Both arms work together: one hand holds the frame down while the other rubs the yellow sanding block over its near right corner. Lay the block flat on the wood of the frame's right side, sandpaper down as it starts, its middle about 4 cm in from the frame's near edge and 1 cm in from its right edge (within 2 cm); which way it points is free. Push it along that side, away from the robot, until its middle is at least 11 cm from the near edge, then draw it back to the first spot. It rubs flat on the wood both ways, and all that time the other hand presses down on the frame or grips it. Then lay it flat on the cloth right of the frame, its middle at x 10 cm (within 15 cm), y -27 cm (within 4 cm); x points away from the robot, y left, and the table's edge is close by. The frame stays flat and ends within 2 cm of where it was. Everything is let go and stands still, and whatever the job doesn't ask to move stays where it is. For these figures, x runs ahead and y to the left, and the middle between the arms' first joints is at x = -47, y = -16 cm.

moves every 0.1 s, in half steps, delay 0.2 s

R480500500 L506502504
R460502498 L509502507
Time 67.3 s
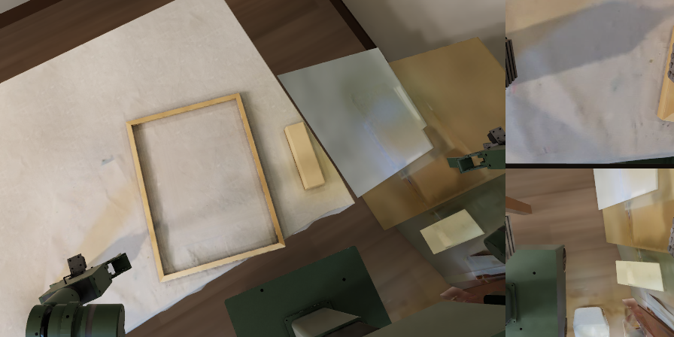C574 R628739327488596526593502537087e653725284 L419736264488595527592500540087e437720209

R426504495503502501495e477498501 L518504512497504499493
R397504494505504502495e462496499 L525506518497504499493
R384506493506502499494 L531508522497504499492
R372508491504502500500 L537512526497506499500
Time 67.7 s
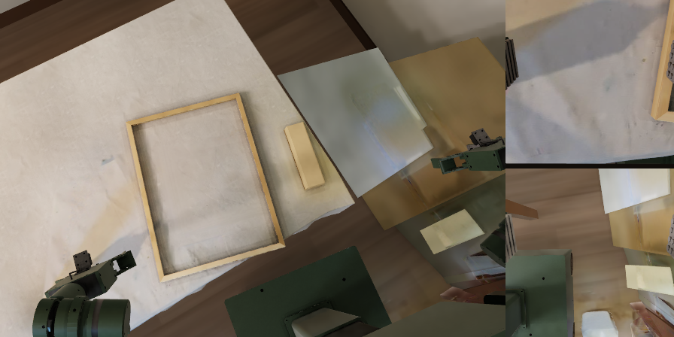C574 R613740326488595529594501535082e647724284 L423737266489596526592500539080e439720210

R370510490504502500500 L543518529497508497500
R371512492505502502500 L546522532495508498500
R372514490505502502500 L543524529496506500494
R374518491504504500500 L540528527495506498494
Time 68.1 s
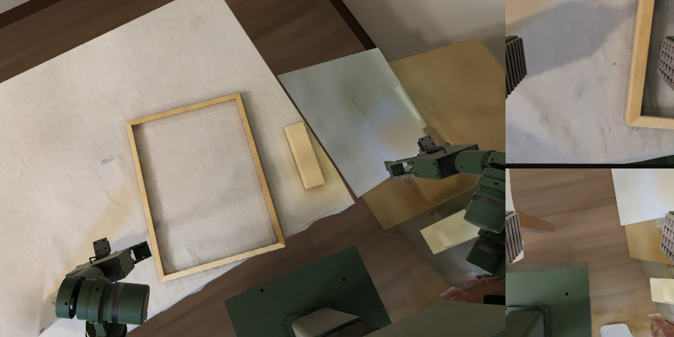C574 R585742325488594533594501533081e633722282 L432741272491597523594500533078e442720213

R372522491504502500494 L533528521497506497492
R375526492504502500494 L527526517497506499500
R392526492504502500494 L521526513
R410528493504502500500 L515522511497502499500
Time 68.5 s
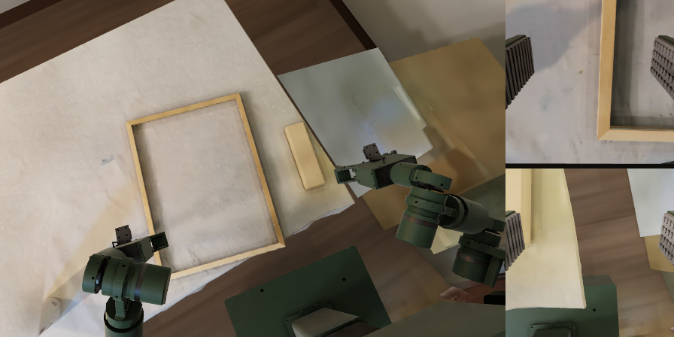C574 R557747323488592536595501530074e620718279 L440747277493598521596500529070e445721214

R435524495 L511516506497502499494
R460518498502502499500 L508512503500502500494
R480508500 L503508503
R497500499
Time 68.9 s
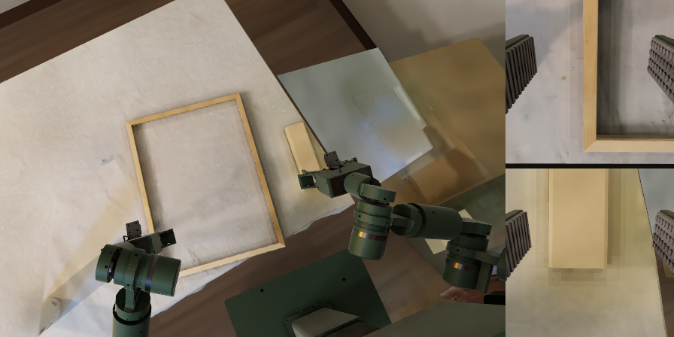C574 R542752322488591539596500529073e613715277 L442751279494598520596500527063e446722213

hold
hold
hold
R501516493 L499514494500500500487
R502530488 L499528487499500498487
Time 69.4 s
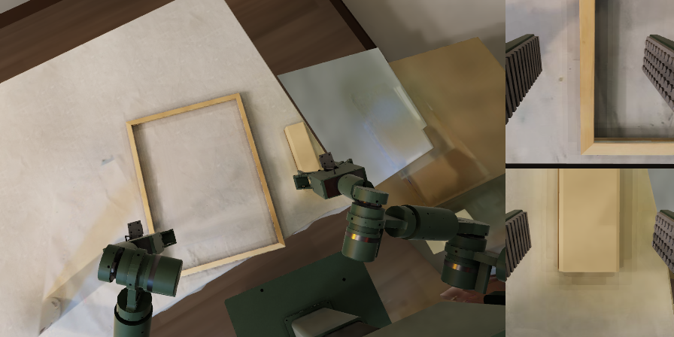C574 R541752322488591539596500529073e612715277 L442751279494598520596500527063e447723211

R502540495 L499540492497502499479
R501544502 L499544498498502501491
R501534502 L499534498500500500494
R501524502 L499524498
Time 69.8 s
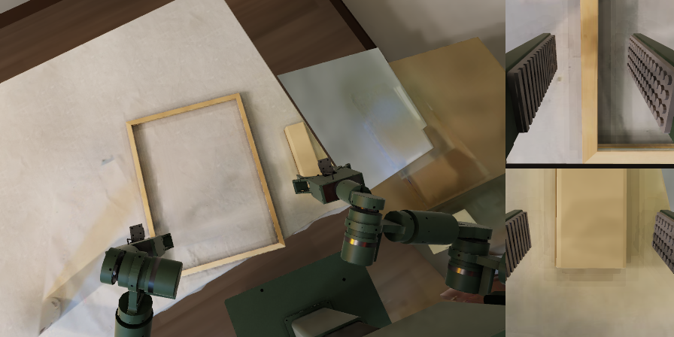C574 R541760321488591539596500529073e615717275 L442759278495598520596500526038e446724207

R501512502500500500460 L499512498500500500463
R502502499500500500460 L499502498500500500463
R500500500500500500460 L500500500500500500474
R500500500500500500460 L501500502500500500488
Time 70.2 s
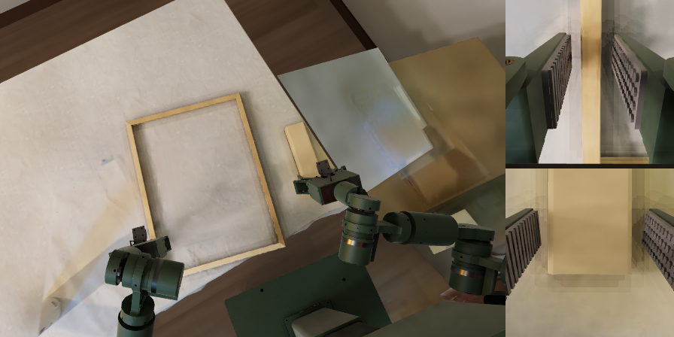C574 R541763322488591539596500529050e616718275 L442762278495598520596500527012e446726204

R500500500500500500460 L500500500500500500488
R500500500500500500460 L500500500500500500488
hold
hold
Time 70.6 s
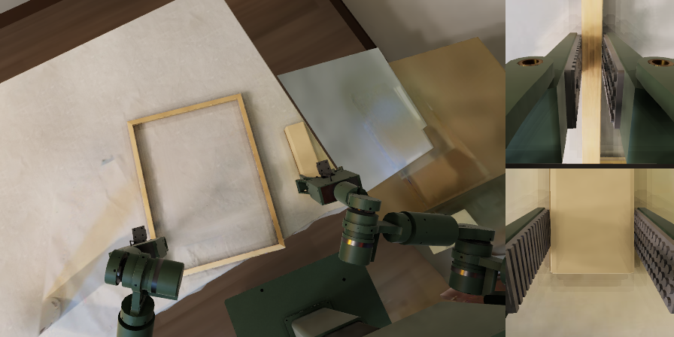C574 R541763322488591539596500529050e616718275 L442762278495598520596500526012e446726204

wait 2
R499474498
R498446496
R494446485498482501490
R491452473497464499490
R486466447498448496490
R480476422497436497490
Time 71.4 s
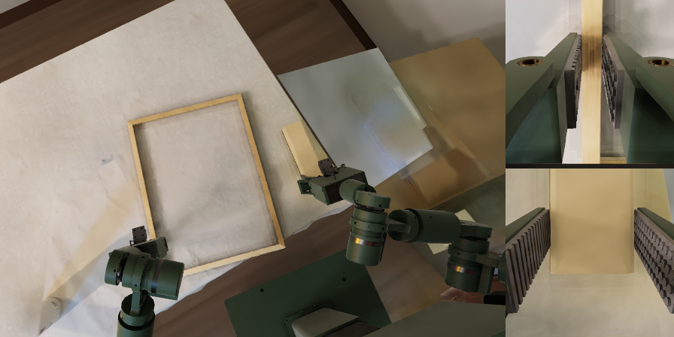C574 R541752318484592536591500542050e614716276 L442762278495598520596500526012e446726204

R480492413497434497490
R480502413497436497490
R482512412497436497490
R481520415497434497490
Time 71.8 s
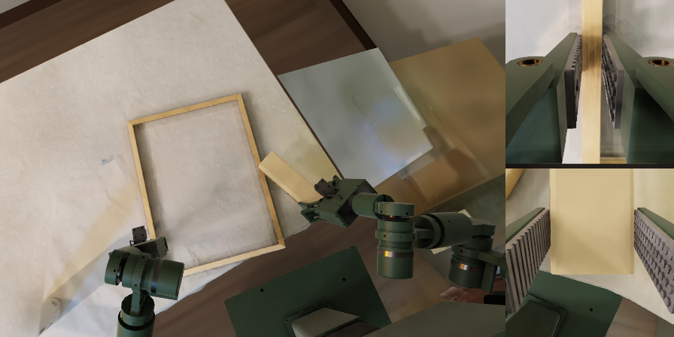C574 R536750299472593522559499580050e617717278 L442762278495598520596500526012e446726204

R486526432497446497490e519494535
R490528452498460496490e520488546
R497526477501478497490
R499522494
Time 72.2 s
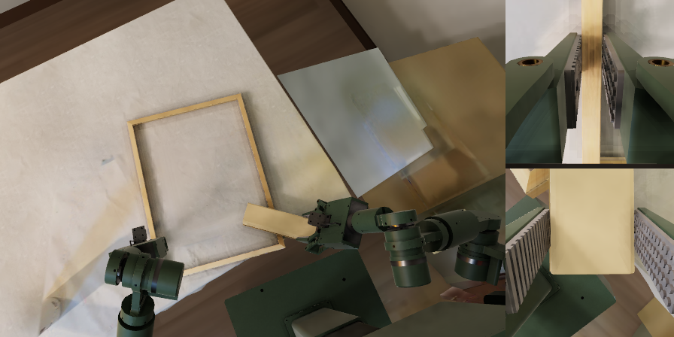C574 R532755284468594506521501598050e621717282 L442762278495598520596500526012e446726204

R500512496e510494518
R501504497e505492522
hold
hold
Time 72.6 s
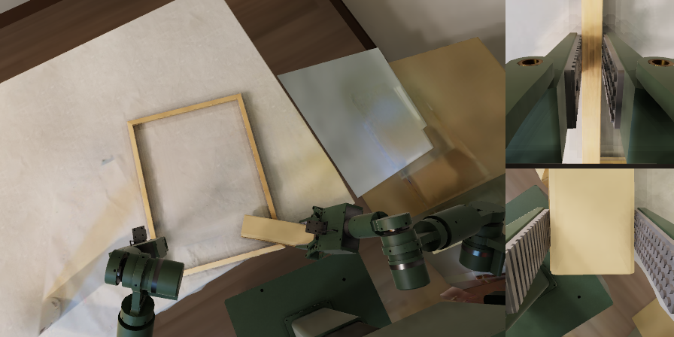C574 R532758283467594506519500598050e623716285 L442762278495598520596500526012e446726204

hold
R498500510
R496500517498500496490
R492500527e490470539
R489500535500500496490e493464551
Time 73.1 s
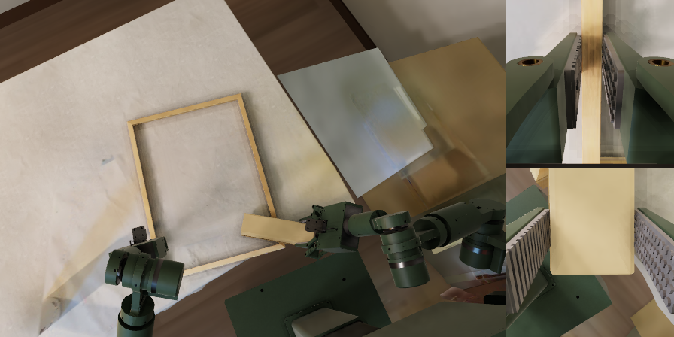C574 R532758284469595506519501598050e622715288 L442762278495598520596500526012e446726204

R492500543
R489498541500500496490
R490498537e492466536
R490498537498500496490e494462542
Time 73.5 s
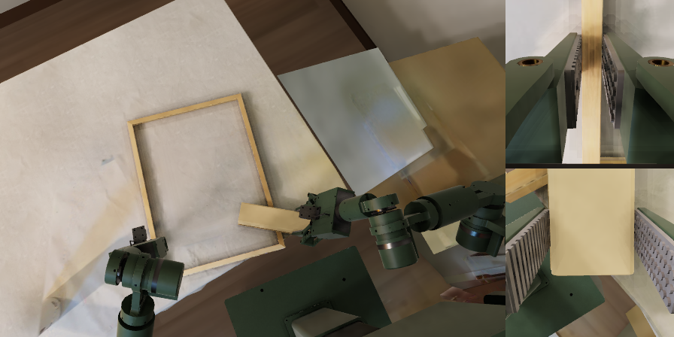C574 R530758293472596505519500598050e621709296 L442762278495598520596500526012e446726204

R492500543
R489500540500500496490
R492500527499500494490e483466522
R493498520499500494490e485464522
